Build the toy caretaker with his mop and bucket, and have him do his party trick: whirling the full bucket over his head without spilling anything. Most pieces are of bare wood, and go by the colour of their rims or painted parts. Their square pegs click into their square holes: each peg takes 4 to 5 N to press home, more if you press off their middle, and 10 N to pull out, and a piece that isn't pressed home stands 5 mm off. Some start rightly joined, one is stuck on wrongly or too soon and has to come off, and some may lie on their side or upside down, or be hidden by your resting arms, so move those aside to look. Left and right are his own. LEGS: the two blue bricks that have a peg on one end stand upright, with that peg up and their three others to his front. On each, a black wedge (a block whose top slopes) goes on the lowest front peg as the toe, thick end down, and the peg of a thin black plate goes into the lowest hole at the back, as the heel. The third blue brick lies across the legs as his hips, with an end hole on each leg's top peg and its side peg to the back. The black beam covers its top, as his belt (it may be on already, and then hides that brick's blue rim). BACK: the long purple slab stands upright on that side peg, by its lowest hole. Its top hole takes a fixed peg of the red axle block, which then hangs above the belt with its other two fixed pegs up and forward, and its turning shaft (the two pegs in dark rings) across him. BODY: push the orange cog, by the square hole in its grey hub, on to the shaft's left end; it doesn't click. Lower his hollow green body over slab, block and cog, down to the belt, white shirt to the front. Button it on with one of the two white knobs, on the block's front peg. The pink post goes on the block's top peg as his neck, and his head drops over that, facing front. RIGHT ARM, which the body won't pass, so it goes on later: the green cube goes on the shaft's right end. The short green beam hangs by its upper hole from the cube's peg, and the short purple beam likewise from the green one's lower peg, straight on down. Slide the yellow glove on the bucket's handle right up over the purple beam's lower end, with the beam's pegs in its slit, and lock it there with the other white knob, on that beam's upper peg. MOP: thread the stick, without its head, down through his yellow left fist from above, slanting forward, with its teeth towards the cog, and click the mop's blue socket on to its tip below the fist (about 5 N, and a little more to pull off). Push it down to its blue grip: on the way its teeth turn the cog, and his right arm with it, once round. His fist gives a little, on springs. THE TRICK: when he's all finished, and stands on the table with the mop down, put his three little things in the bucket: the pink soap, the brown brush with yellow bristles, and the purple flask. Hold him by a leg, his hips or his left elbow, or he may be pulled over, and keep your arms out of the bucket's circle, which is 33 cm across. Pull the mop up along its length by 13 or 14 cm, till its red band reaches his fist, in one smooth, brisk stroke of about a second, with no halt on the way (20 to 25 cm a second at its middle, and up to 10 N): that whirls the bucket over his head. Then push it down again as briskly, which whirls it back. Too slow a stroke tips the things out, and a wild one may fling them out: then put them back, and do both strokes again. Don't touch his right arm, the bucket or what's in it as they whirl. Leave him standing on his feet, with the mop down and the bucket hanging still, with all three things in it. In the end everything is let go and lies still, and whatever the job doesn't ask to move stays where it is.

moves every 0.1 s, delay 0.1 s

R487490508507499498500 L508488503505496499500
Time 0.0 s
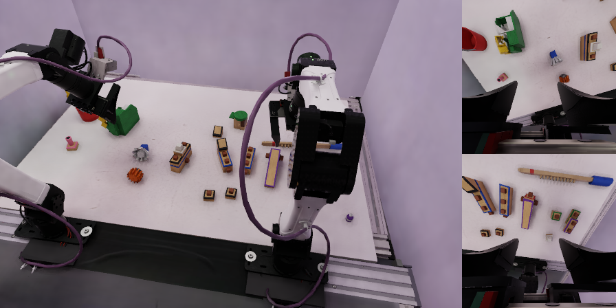C546 R543645402499593538600499505093 L406640427526582551588502452093

R474480516514499496500 L517476505511493498500
R462469521521499497500 L523464507516489495500
R458459524527501498500 L528452509520487492500
R461454523529503501500 L526444512523485489500
R461454521530505503500 L525441514523484486500
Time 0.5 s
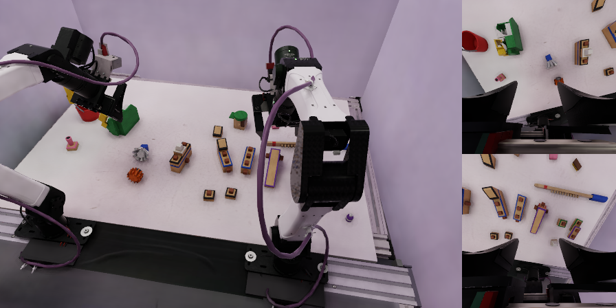C546 R531639406498586551599495512093 L412635425524578558590504457093

R469462517525505505500 L518450515520487488500
R478469514520506505500 L510460514515489490500
R488475513515506505500 L504469514511492493500
R492480511512506504500 L503474512509495494500
R491481509511504504500 L505475511509497495500
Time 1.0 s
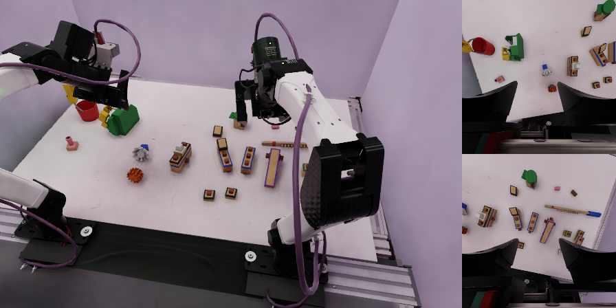C546 R520629410496573568599496510093 L416627426522569569594503467093

R491481508511503504500 L505477510509498495500
R492481507511503503500 L505477510509498495500
R493482507510503503500 L506477510508498495500
R493483507510503503500 L506477509508499495500
R495485507509503503500 L506477509508499495500
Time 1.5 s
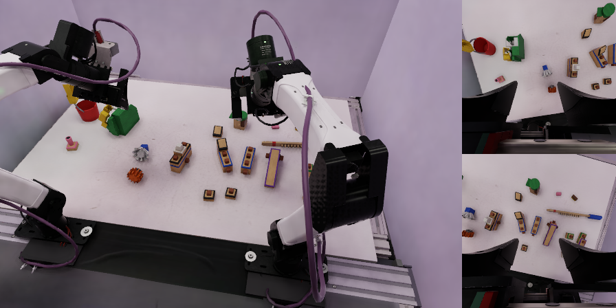C546 R516626410495569572600498509093 L416627427521569569595503468093

R497486507508503502500 L506477509508499495500
R499488506507502502500 L506478509508499495500
R499489506506502502500 L506477509508499495500
R499489506506502502500 L506478509508499495500
R499489506506502502500 L506477509508499495500
R499489506506502502500 L506477509508499495500
R499489506506502502500 L506477509508499495500
R499489506506502502500 L506477509508499495500
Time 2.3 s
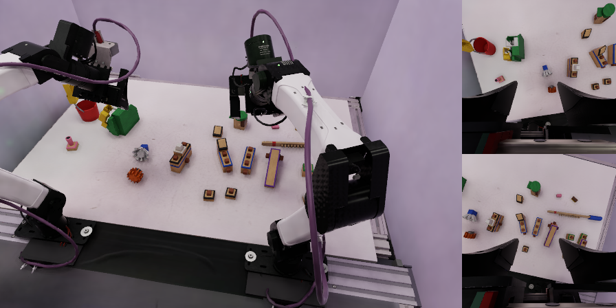C546 R516625410495568573600498508093 L416627427521569569595503468093

R499490505506502502500 L506478509508499495500
R500492503504501501500 L505479508508499496500
R500495502 L504485506506499497500
L502490503504499498500
L501491503503500498500
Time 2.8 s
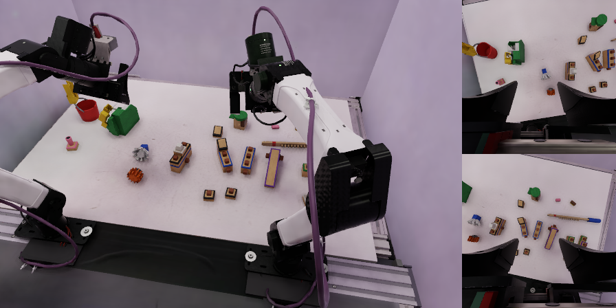C546 R516623411495564576600499507093 L417624428522565572595502469093

L501491503503500498500
L501491503503500498500
L502491502503500498500
L502491502503500498500
L502491503503500498500
L501491503503500498500
L501491503503500498500
L502491503503500498500
L502491502503500498500
L502491502503500498500
L501491503503500498500
L501491503503500498500
L501491503503500498500
R506507503497506504468 L502491502503500498500
R513515506493512507468 L502491502503500498500
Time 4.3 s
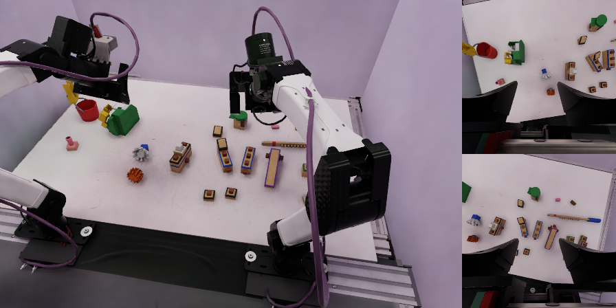C546 R516623412495565576600499507085 L417624428522565572595502469093

R518523508489518510477 L502492502503500498500
R522527508487521512500 L501493502503500499500
R521526505487522513500 L501493502
R520523502487522514500 L501494501
R519522499487522515500 L501494501
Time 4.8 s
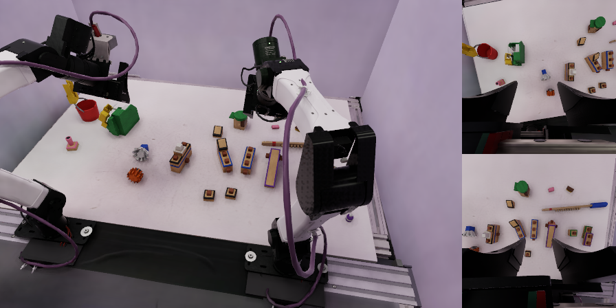C546 R524633416506574567598508482062 L417623429523565573595502469093

R519523498487522515500 L501494501
R518524496487522515500 L500494501
R517524495487522515500 L501494501
R517523494488523515500 L501494501
R518522494488523515500 L501494501
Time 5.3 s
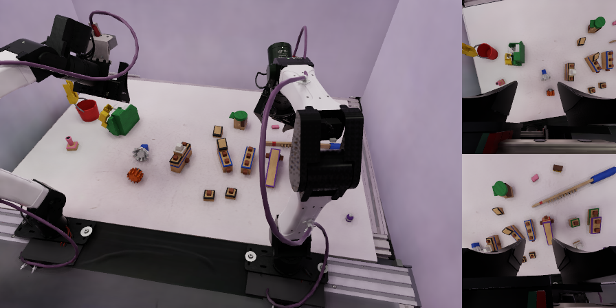C546 R533642417512584553587516454062 L417623429523564573595502469093

R518522493488524514500 L501494501
R518522492488524514500 L501494501
R517522491488524514500 L500495501
R517522489488525514500 L500496501
R517521488488525514500 L500498501
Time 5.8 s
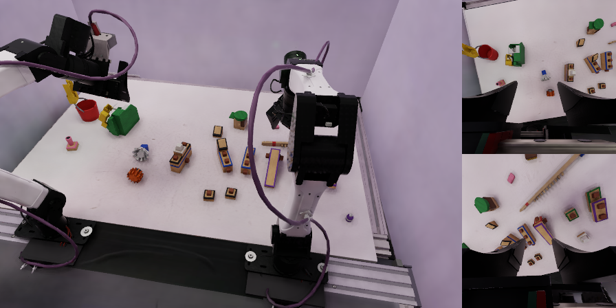C546 R542651417515591538568519429062 L417622429523563574595501469093

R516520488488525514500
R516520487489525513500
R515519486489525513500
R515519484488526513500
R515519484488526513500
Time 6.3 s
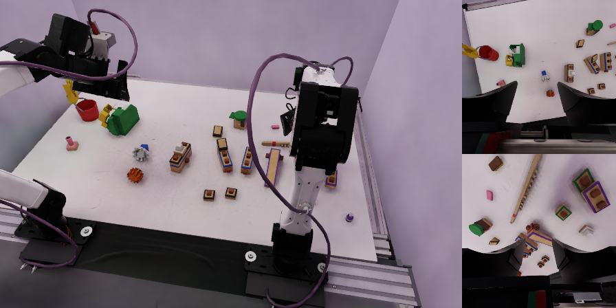C546 R550658415514596524542517411062 L417621429523563574595501469093

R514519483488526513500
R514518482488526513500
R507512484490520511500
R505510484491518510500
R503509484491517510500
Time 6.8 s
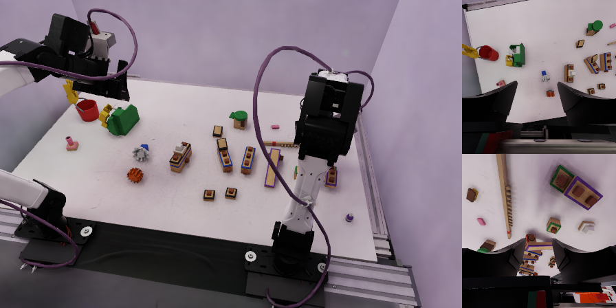C546 R557665413510599512515510402062 L417621429523563574595501469093

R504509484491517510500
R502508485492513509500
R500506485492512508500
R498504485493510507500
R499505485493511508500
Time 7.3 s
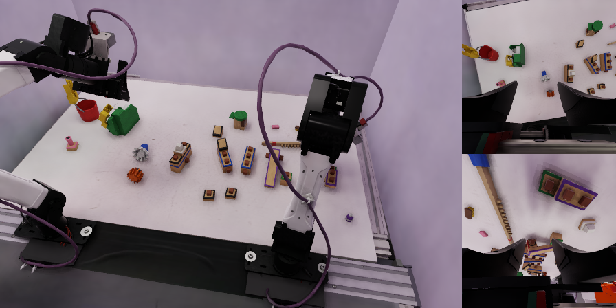C546 R560668412507600507501507400062 L417621429523563574595501469093

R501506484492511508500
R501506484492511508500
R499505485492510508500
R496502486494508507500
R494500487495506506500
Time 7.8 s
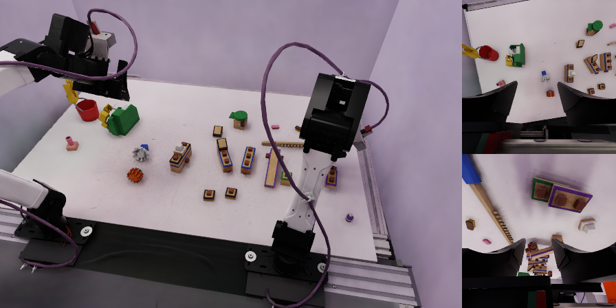C546 R563670411504600503491504401062 L417621429523563574595501469093

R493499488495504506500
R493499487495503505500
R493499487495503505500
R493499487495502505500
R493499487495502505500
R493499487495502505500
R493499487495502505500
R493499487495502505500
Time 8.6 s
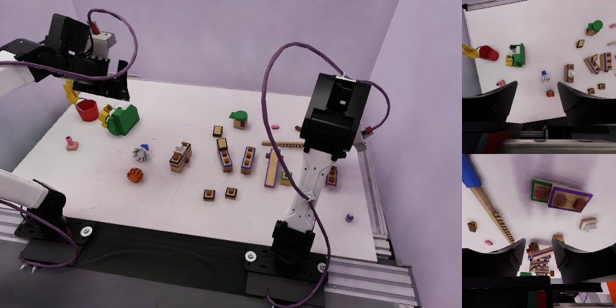C546 R563670411504600503489503401062 L417622429523563574595502469093

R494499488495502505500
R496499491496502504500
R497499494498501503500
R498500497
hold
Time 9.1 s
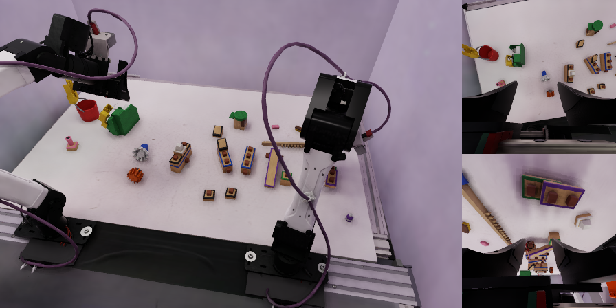C546 R561670408500600500487500401062 L417622429523563574595502469093

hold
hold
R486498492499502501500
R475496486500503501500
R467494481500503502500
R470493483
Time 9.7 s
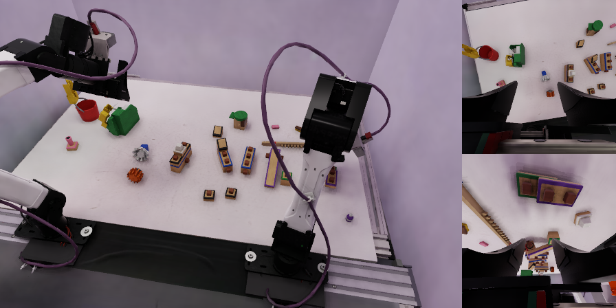C546 R558670405499600498485498401062 L417622429523563574595502469093

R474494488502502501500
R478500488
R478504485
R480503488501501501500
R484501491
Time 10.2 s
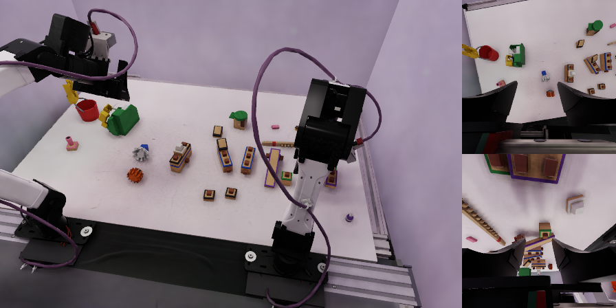C546 R550669400497600498483497402062 L417622429523563574595502469093

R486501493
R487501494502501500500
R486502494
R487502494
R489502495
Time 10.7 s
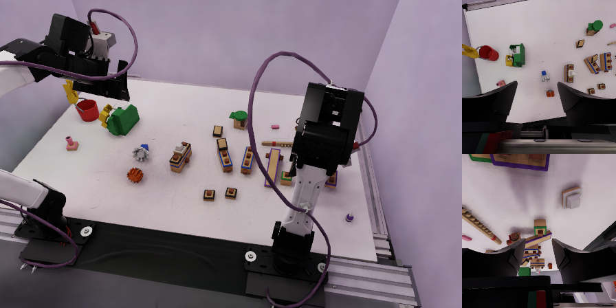C546 R547669398497600499481498402062 L417622429523563574595502469093

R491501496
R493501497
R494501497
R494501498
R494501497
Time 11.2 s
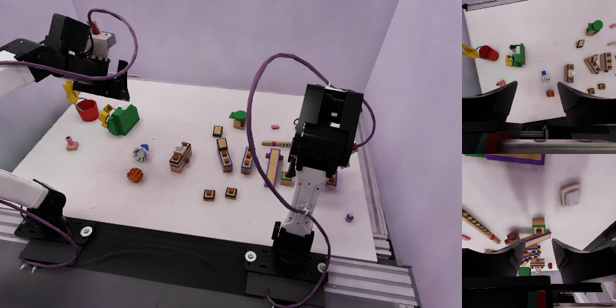C546 R546670398497600499480498402062 L417622429523563574595502469093

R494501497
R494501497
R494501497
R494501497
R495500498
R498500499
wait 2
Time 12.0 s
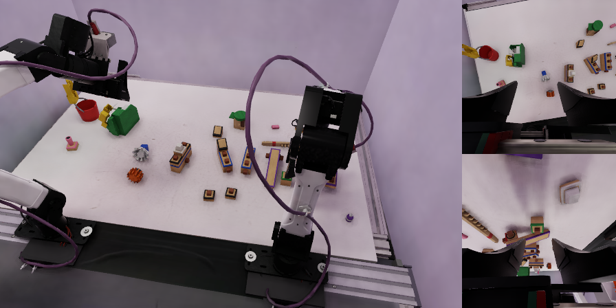C546 R545670397497600500481499402062 L417622429523563574595502469093

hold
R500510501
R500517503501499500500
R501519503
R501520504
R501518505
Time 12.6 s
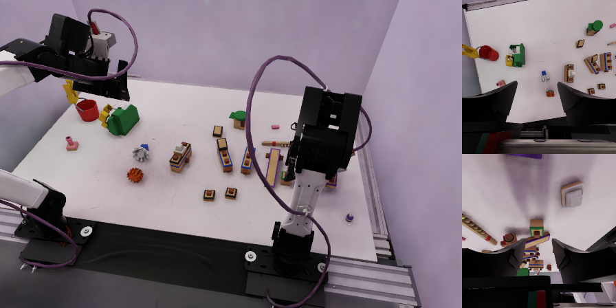C546 R544673397497600501481501402062 L417622429523563574595502469093

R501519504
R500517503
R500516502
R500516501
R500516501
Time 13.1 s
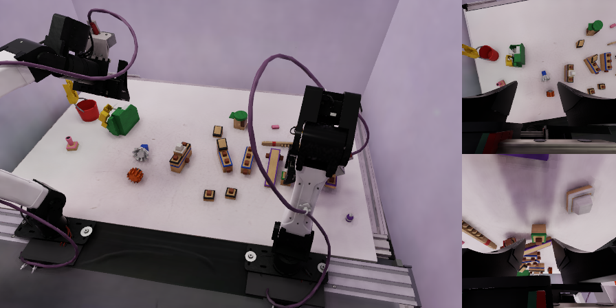C546 R545677398498600502481502402062 L417622429523563574595502469093

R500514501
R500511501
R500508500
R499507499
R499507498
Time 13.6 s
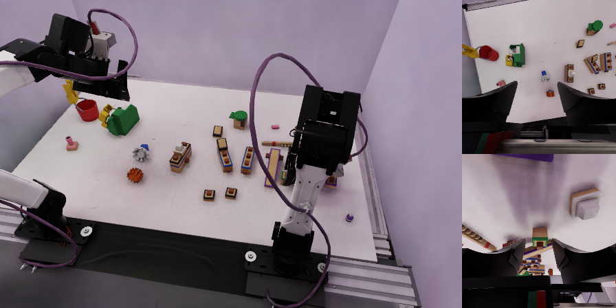C546 R545679398498600503481502402062 L417622429523563574595502469093

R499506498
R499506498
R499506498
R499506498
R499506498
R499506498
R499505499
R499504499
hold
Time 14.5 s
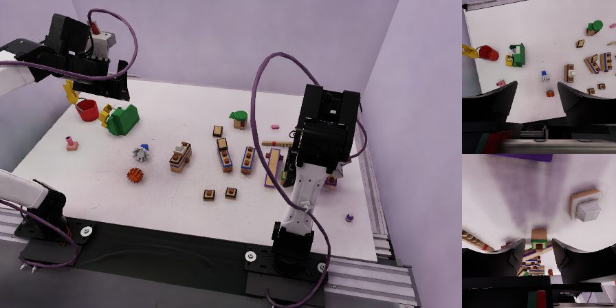C546 R545681398497600501481501402062 L417622429523563574595502469093

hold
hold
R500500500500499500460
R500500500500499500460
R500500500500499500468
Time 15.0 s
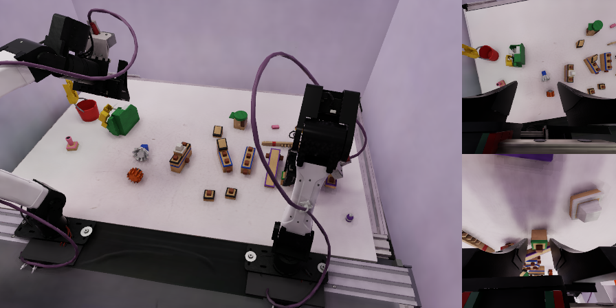C546 R545681398497600501481501402041 L417622429523563574595502469093

R500500500500499500489
R500500500500499500489
R500500500500500500489
R500488500 L512501506499499492468
R500477501 L523503512498498485468
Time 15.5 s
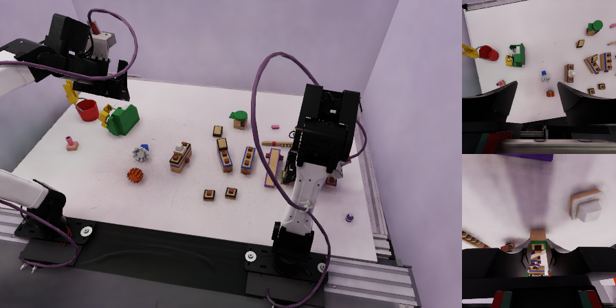C546 R545681398497600501481501402031 L417622429523563574595501469089

R500463505502498500490 L530503515497497480476
R501449512505496500490 L533504514496497478500
R501443515508494500490 L531503512496498479500
R498445520512489500490 L534504511495498477500
R495451523514485501490 L537506511494498475500
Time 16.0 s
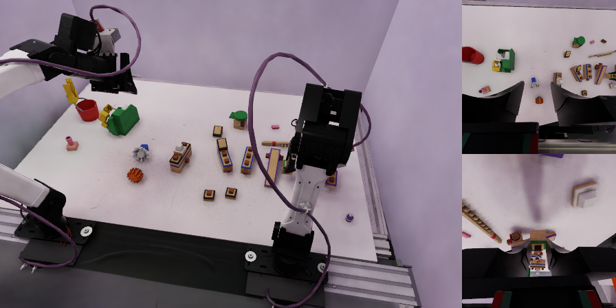C546 R545669403497600506485505401031 L427621435533558575595481473061

R491461528516482501490 L539508511493498473500
R489467533519480501490 L541510510492499472500
R487472535521479500490 L541509508491500472500
R486475539523479499490 L541507508490501471500
R486474543525479498490 L540505506490502471500
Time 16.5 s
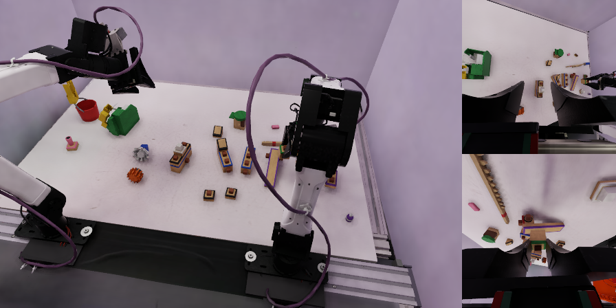C546 R541662410491598519505519402031 L439623441546551573586453479061

R486473546527479498490 L539504504489502472500
R486473546527479498490 L537504502488503472500
R486473546528479498490 L536503501488503473500
R484473545528479497490 L534504499487504473500
R483474544528478497490 L533504497486505473500
